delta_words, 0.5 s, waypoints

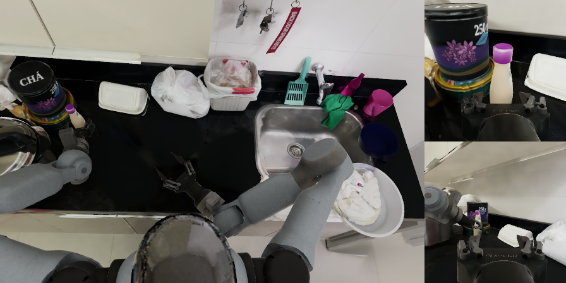R -76 922 379, -73 1 68, 68 -1 73, 74. L -426 1013 571, -27 50 82, 95 0 32, 75. Camera 1296, 9 89 45, 100 -10 0

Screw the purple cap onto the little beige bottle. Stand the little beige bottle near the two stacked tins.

R right 0 open 2 L right 6 up 9 near 20 open 3
